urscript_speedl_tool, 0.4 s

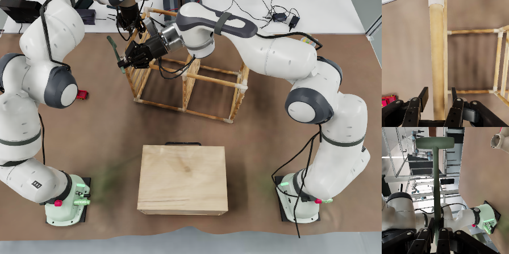R -234 703 570, -88 24 -40, 24 97 5, 12. L -236 829 847, 1 100 -1, 97 -1 -25, 43. Camera 1160, 2 91 42, 100 -2 0

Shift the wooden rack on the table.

speedl(in_tool([0.000, -0.001, -0.002, 0.00, 0.00, 0.00]), a=5) # right
rq_move(255) # right
speedl(in_tool([0.000, 0.000, -0.001, 0.01, 0.01, 0.00]), a=5) # left
rq_move(254) # left
